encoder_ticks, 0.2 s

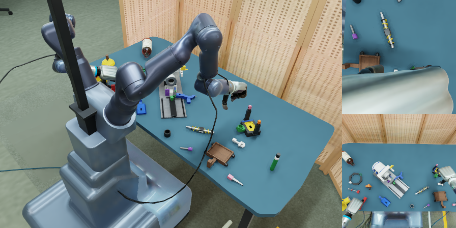R joints 79 -42 -29 -114 -39 47 -16, 430 -311 202, -3 17 -98, 98 19 0, 56, tips -13 84 129, -27 129 150, -30 77 98, -43 78 81, -58 81 72. L joints -30 -81 31 -112 69 92 60, 234 300 61, 8 4 -100, 91 -42 6, 19, tips -3 92 114, 16 110 146, 17 78 90, 32 83 76, 51 85 69. Camera -399 -758 994, 52 50 -69, 70 -71 1
2944,1566,1717,746,1609,2581,1868,56,-13,84,129,-27,129,150,-30,77,98,-43,78,81,-58,81,72,1708,1126,2402,775,2832,3097,2735,19,-3,92,114,16,110,146,17,78,90,32,83,76,51,85,69

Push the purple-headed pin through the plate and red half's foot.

2944,1566,1717,746,1609,2581,1868,60,-13,84,129,-27,129,150,-30,77,98,-43,78,81,-58,81,72,1678,1184,2396,732,2813,3064,2639,0,-3,92,114,16,110,146,17,78,90,32,83,76,51,85,69
